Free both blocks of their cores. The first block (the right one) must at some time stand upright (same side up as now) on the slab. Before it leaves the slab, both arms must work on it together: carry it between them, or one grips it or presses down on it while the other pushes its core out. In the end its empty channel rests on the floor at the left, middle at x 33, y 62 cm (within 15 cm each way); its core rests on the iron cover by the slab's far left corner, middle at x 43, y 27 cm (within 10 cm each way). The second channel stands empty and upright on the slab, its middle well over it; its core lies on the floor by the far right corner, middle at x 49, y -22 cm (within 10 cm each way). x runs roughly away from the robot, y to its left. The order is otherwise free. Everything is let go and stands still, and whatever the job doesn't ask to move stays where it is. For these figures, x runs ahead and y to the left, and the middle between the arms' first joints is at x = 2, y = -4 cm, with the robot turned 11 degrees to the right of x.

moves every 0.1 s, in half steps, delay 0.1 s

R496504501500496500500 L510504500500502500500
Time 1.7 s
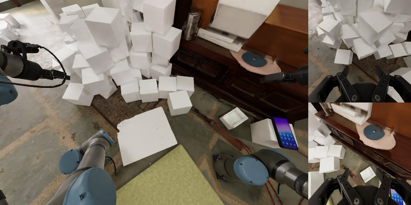C562 R631603328502587550600502493088 L377606346505588547600497493088

R490508503500492500500 L521508501500506500500
R478518508500482500500 L548516499500514500500
R469526510500476500500 L568522498500518500500
R455538514499466498494 L601534497501526502494
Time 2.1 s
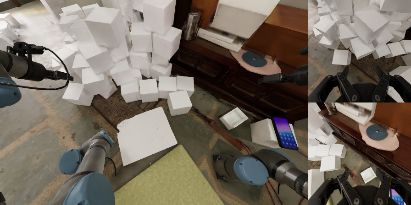C562 R628605329498587550600502500088 L382608345508588547599497488088

R446544516499460498494 L617540497501530502494
R439550520499452498491 L632546497501536502491
R437552518500450500500 L634546495500536500500
R437552518502450499494 L637548496500536500494
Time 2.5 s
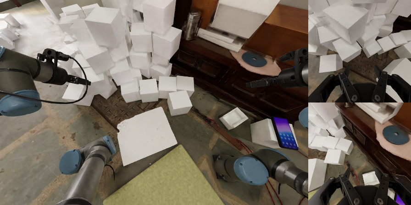C562 R618613332486587547597502526080 L404615345517588545595498469080

R439552517500452497500 L637548496500536500500
R437552518499452498494 L640548496500538500493
R437554518499452498500 L637548496500538500500
R437554518500450500494 L638550494498536501494
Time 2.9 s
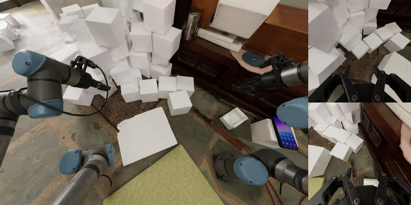C562 R607622335473587541584501554074 L429624344527588540585498447073

R437552518502450499500 L637550496500536503500
R437552518499450498494 L640550496501536502494
R437552518499452498500 L637548496501536502500
R439552517499452498493 L638548494500536500493
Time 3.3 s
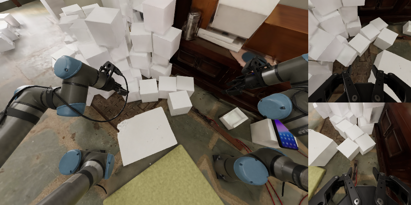C562 R596632339462587531563500577067 L454633343534588533571499429067

R437548518502452499500 L637546496500536500500
R437550518502450499494 L638546497500538500493
R437548518500450500500 L638546497500538500500
R439548520500450500494 L637546496501538502494
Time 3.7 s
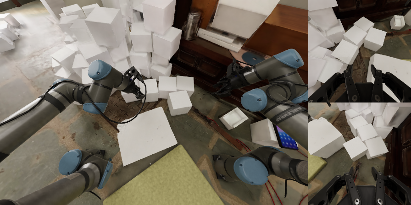C562 R584641342455588518536500593061 L479642342541588524552499415060

R437548518499450498500 L638546494501536502500
R439550517499452498494 L635546494501536502494
R440548516499454498500 L632546497500534500500
R450542515500460500495 L612538498500530500495
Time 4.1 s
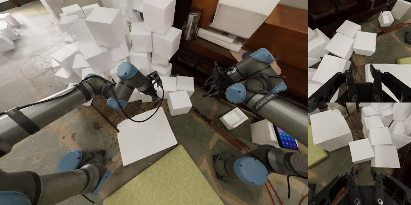C562 R573650345453588502506500600055 L504650341545588514531500405054

R459534513500466500500 L594532497500526500500
R474522509500478500500 L563520497500518500500
R481514505500486500500 L544516497500512500500
R491506502500494500500 L521506501
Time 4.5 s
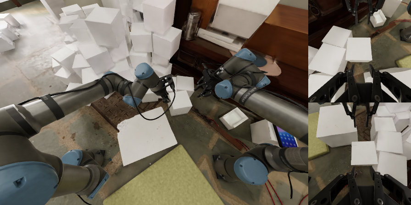C562 R566656347453588493487500599051 L520656340546588507517500401051

R496502501 L508502501
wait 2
R498510501 L501508502
R499520498 L503518500
R500546497 L504546499
